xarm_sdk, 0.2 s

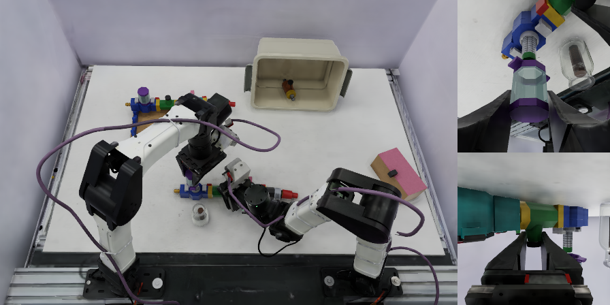R 257 53 53, 72 63 -29, -66 75 0, 21. L 254 136 121, -2 2 -100, -72 -70 0, 34. Camera -184 49 954, 52 -1 -85, -1 -100 1
right.set_servo_cartesian([256.5, 52.6, 52.6, 179.2, 73.1, -139.8])
right.set_gripper_position(191)
left.set_servo_cartesian([254.2, 135.9, 120.6, 179.9, 1.4, -45.6])
left.set_gripper_position(307)

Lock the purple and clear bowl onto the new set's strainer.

right.set_servo_cartesian([256.5, 52.5, 52.6, 179.1, 73.2, -139.8])
right.set_gripper_position(0)
left.set_servo_cartesian([258.0, 133.2, 113.7, 180.1, -0.1, -45.7])
left.set_gripper_position(0)
